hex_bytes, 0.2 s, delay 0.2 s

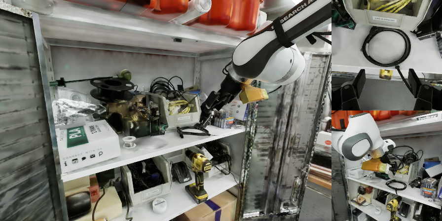R 192 138 646, -34 80 50, 81 -2 58, 71. Camera 275, 0 22 98, 100 -1 0

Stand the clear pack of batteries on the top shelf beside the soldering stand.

81591E7F27C67FA841352
